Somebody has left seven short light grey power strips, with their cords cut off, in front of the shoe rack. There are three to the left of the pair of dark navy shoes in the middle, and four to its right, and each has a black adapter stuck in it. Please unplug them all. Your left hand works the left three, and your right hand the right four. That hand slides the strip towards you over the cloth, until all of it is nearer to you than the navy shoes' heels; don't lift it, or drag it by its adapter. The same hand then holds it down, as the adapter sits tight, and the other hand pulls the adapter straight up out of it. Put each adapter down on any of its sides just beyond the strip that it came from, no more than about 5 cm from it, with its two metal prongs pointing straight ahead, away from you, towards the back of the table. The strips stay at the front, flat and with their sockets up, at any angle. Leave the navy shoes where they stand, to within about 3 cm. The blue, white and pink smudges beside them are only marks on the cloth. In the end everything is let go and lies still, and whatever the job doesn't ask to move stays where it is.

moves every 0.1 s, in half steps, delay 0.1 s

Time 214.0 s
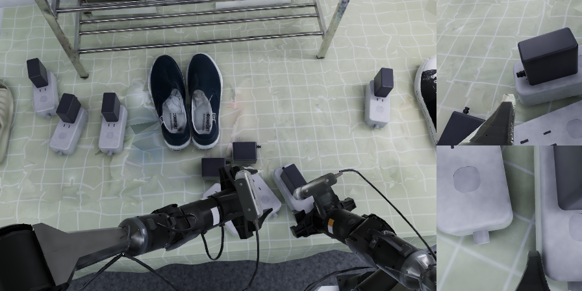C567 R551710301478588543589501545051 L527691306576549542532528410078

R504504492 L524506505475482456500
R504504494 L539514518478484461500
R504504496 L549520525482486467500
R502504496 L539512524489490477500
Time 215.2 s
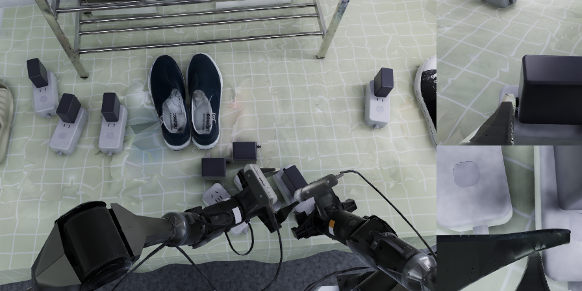C567 R551710301478588543589501545051 L541700312583534544547501412078

L515498515
L515500517
L517500517
L513496515
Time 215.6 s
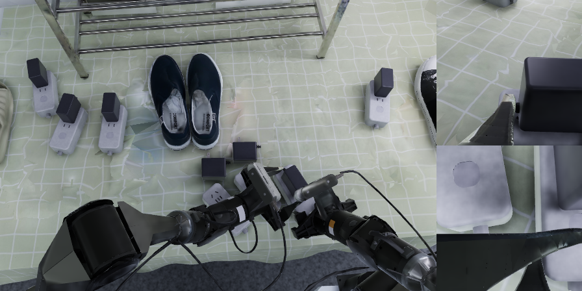C567 R551710301478588542589501545051 L543702313583534544547500412078

L507494512
L503492510
L503492510
L503492510
L504492508
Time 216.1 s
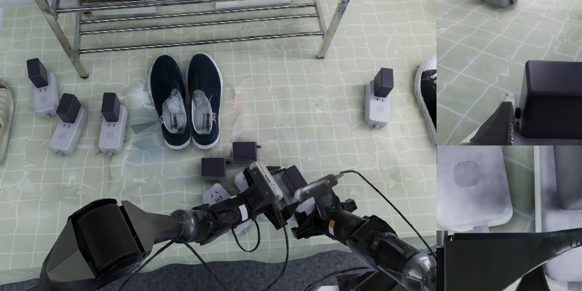C567 R551710301478588542589501545051 L544702313583534545547500412078

L502492508
L500494506
L500496506
L500498504
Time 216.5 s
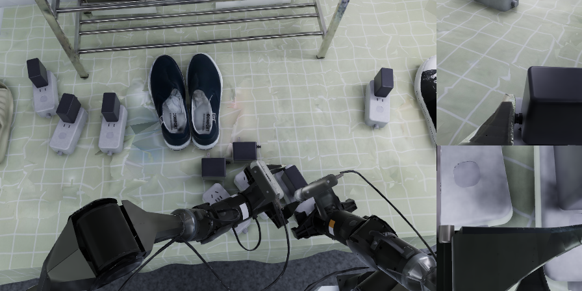C567 R551710301478588542589501545051 L544701314583533545548500412078

hold
hold
hold
R500502500500500500490 L498500500500500500460
